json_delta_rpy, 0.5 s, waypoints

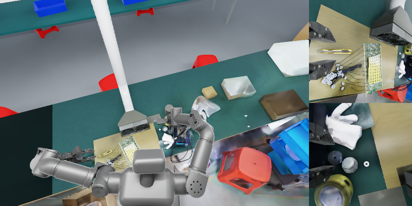R 488 -152 56, 0 4 -100, 100 9 0, 50. L 230 454 114, 34 -62 -71, -88 -48 0, 43. Camera -86 -45 1424, 52 2 -85, 3 -100 -1

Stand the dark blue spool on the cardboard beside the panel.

{"right": {"position": {"x": 1.0, "y": -4.5, "z": -40.9}, "rotation": {"roll": -0.2, "pitch": 0.6, "yaw": 1.4}, "grip": 0.47}, "left": {"position": {"x": 0.0, "y": 0.0, "z": -0.1}, "rotation": {"roll": 0.1, "pitch": 0.1, "yaw": 0.1}, "grip": 0.40}}
